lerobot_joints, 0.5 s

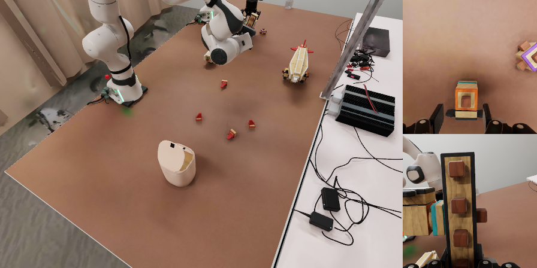R joints -3 17 25 -122 90 118 -123, 497 -101 271, -4 97 -22, 97 -1 -24, 32. L joints -20 -10 0 -165 2 155 -119, 336 410 87, 0 0 -100, 99 15 0, 50. Camera 861 -1146 848, -33 52 -78, 87 50 -3
{"right_j1.pos": -2.9, "right_j2.pos": 17.5, "right_j3.pos": 25.1, "right_j4.pos": -122.5, "right_j5.pos": 89.7, "right_j6.pos": 117.6, "right_j7.pos": -123.0, "right_grip.pos": 36, "left_j1.pos": -20.0, "left_j2.pos": -9.5, "left_j3.pos": 0.0, "left_j4.pos": -164.6, "left_j5.pos": 1.6, "left_j6.pos": 155.3, "left_j7.pos": -118.9, "left_grip.pos": 56}

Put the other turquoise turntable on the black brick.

{"right_j1.pos": -2.9, "right_j2.pos": 17.5, "right_j3.pos": 25.1, "right_j4.pos": -122.5, "right_j5.pos": 89.7, "right_j6.pos": 117.6, "right_j7.pos": -123.0, "right_grip.pos": 0, "left_j1.pos": -19.7, "left_j2.pos": 0.3, "left_j3.pos": 0.4, "left_j4.pos": -164.3, "left_j5.pos": 2.6, "left_j6.pos": 164.9, "left_j7.pos": -118.5, "left_grip.pos": 55}
